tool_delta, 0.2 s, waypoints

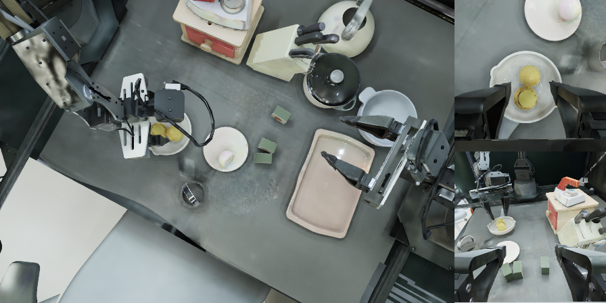R 187 530 46, -82 35 46, 51 9 85, 60. L -129 651 80, 40 91 -10, 6 -13 -99, 47. Camera 725, 0 100 5, 100 0 0

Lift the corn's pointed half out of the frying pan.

L498500508500500500501
